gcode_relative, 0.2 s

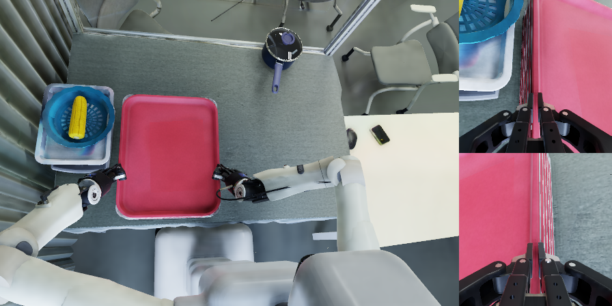R 395 21 131, 58 28 -77, -1 -94 -35, 9. L 398 366 131, 57 -29 -77, -1 -94 34, 9. Camera 151 201 1140, 28 -20 -94, -5 -98 19

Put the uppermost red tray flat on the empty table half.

T1 G91 G1 X-0.2 Y0.1 Z16.2 A-0.1 B0.1 C0.1 S0.0
T2 G91 G1 X-1.0 Y-0.5 Z15.9 A0.0 B0.0 C0.0 S0.0
